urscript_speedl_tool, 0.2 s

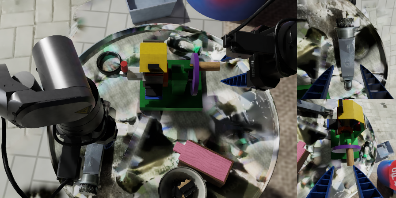R 170 623 344, -52 83 19, 5 -19 98, 43. L -126 717 213, -1 100 -6, -99 0 11, 58. Camera 797, 0 91 41, 100 0 0

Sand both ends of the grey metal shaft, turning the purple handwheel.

speedl(in_tool([0.003, 0.013, 0.002, 0.00, 0.00, 0.00]), a=5) # right
rq_move(151) # right
speedl(in_tool([0.000, 0.000, 0.000, 0.00, 0.00, 0.00]), a=5) # left
rq_move(110) # left
